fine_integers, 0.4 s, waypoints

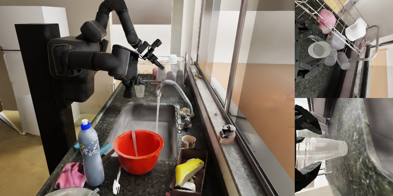R 316 206 204, 23 83 -50, -96 26 -1, 86. L 461 375 285, 56 47 -68, 50 -85 -18, 53. Camera 488 -1135 662, -9 92 -38, 100 9 0
31615,20619,20429,-13339,17400,7621,8593,46093,37535,28450,-25192,-5834,-10043,5258

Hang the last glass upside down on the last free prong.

31382,20786,20362,-13330,17383,7720,3312,45825,38109,25614,-25198,-5841,-9979,6916
